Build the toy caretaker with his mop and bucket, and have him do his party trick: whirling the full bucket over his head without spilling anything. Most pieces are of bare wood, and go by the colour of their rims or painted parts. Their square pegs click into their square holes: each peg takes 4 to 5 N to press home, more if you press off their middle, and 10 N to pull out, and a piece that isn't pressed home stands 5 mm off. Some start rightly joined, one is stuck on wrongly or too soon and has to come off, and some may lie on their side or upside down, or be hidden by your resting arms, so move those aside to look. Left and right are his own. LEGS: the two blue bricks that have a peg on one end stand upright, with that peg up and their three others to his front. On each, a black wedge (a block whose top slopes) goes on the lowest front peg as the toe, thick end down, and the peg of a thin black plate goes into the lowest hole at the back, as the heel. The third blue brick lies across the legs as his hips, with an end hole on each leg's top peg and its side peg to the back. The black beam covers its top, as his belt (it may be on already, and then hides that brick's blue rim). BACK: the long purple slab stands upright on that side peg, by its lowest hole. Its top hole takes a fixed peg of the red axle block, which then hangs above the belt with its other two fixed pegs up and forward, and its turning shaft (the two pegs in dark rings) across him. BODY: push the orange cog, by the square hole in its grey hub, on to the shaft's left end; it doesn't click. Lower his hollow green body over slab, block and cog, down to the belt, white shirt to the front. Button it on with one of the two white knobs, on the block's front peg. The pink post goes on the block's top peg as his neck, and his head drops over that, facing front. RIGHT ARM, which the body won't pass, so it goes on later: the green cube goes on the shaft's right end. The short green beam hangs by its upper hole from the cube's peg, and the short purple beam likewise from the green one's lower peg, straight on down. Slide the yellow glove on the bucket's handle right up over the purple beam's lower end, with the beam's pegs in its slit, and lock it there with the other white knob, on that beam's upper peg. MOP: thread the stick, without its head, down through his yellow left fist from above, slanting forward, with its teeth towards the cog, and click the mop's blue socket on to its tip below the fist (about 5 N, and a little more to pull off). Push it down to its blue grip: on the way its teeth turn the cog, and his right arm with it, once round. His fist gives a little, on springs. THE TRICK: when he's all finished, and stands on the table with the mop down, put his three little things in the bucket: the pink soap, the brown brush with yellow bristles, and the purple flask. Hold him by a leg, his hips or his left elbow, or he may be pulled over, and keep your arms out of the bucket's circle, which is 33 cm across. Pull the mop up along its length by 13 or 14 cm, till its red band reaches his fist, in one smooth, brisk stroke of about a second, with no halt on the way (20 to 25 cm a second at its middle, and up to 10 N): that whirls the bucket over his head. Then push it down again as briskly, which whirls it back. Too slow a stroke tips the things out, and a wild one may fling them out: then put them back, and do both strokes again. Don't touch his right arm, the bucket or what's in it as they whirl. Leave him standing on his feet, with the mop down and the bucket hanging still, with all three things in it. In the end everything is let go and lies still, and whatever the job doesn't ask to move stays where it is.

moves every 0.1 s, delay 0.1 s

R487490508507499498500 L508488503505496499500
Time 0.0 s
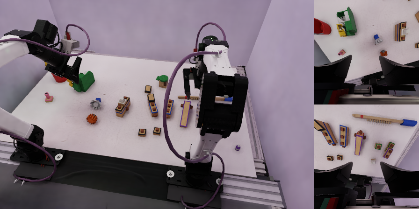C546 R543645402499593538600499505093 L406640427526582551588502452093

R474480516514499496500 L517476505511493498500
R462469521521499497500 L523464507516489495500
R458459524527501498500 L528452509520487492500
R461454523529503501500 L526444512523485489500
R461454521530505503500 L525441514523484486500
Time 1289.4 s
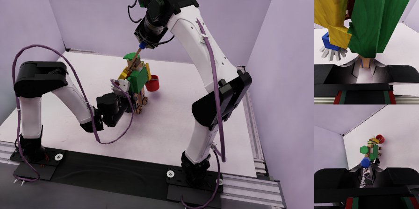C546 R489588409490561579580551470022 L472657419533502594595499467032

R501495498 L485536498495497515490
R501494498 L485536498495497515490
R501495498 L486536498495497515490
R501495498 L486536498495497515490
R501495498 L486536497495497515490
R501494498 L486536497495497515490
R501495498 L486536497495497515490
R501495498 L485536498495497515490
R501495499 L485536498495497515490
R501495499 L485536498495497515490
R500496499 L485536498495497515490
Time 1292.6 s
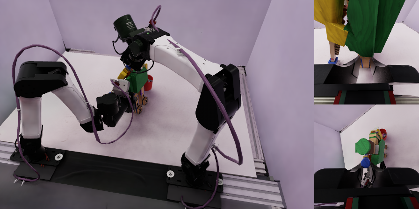C546 R474615416488560579581552473022 L472657419533502595595499467032

R495513498 L486536497495497515490
R496513498 L486535498495497515490
R495513498 L485536498495497515490
R496513498 L485536498495497515490
R496513498 L486536497495497515490
R495513498 L486536497495497515490
R495513498 L485536498495497516490
R496513498 L485536498495497515490
R496513498 L485536498495497515490
R496513498 L486536497495497515490
R495513498 L486536498495497515490
R495513498 L485536498495497515490
R496512498 L485536498495497515490
R496512498 L486536497495497515490
R497511498 L486536497495497515490
R497511498 L486536497495497515490
R497511498 L485536498495497515490
R497511498 L485536498495497515490
R497511498 L485536498495497515490
R496514498497500499490 L486536498495497515490
R495517497496500498490 L486536497495497516490
R494519496496499498490 L486536498495497515490
R495518496496499498490 L486535498495497515490
R496516496496499498490 L485536498495497515490
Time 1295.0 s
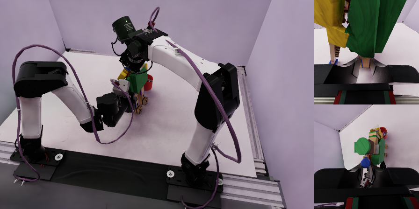C546 R473616416488561579581552472022 L472657419533502595595499467032

R497516496496499498490 L486536497495497516490
R497516496496499498490 L486536497495498516490
R497515496496499498490 L486536498495497516490
R497516496496499498490 L485536498495497516490
R497516496496499498490 L486536497495497516490
R497516496496499498490 L486536497495497516490
R497516496496499498490 L486536498495497516490
R497516496496499498490 L485536498495497516490
R497515496496499498490 L485536498495497516490
R498515496496499498490 L486536498495497516490
R498515496496499498490 L486536498495498516490
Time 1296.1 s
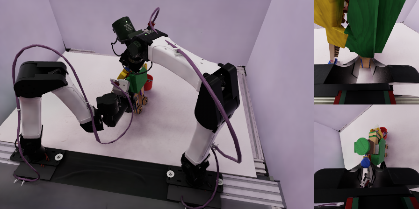C546 R473616416488560579581552472022 L472657419532502595595499468032

R498515496496499498490 L486536498495498516490
R498515496496499497490 L486536497495498516490
R498515495496499497490 L486536497495498516490
R500506498498500499490 L486536497495498516490
R501497500500500500490 L486536497495498516490
R501497500500500500525 L486536497495498516490
R501498500500500500525 L486536497495498516490
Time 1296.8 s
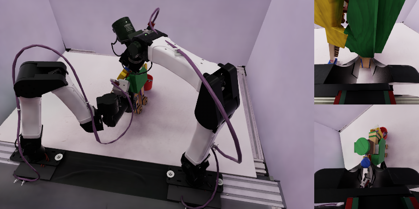C546 R473616416488560579581552472023 L472657419532502595595498468032

R501498500500500500522 L486536497495498516490
R501497500 L486536497495498516490
R501497500 L486536497495498516490
R501497500 L486536497495498516490
R501497500 L486536497495498516490
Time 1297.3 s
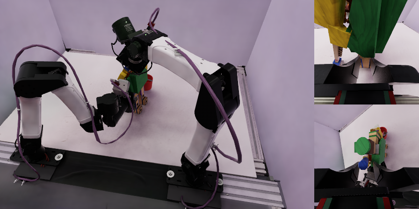C546 R473616416488560579581552472046 L472657419533502595595499468032

R502492494 L486536496495498516490
R503487488 L486536497495498516490
R504480478 L488531497496498514490
R505471472 L490526498496498512490
R518461471503501502500 L492522497497499510490
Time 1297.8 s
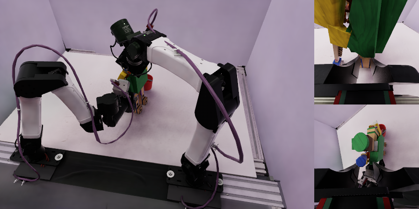C546 R472618411488564576583548472046 L472657419533502595595499467032

R531453474505502502500 L493517498497499508490
R532460483505504502500 L493517498497499508490
R539467490504503500500 L494514498498499507490
R545476498503503499500 L496511498498499505490
R545482502503502498500 L496509499499499505490
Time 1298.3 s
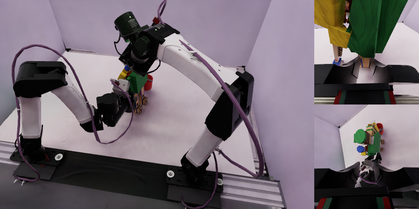C546 R481608405488563577582550472046 L472657419533502594594499467032

R546482502503500498500 L497506499499499504490
R544485500503497498500 L498504499499499503490
R539492501501496497500 L499503499
R535496501500496496500 L499502500500499502490
R527496501500494497500 L499501500
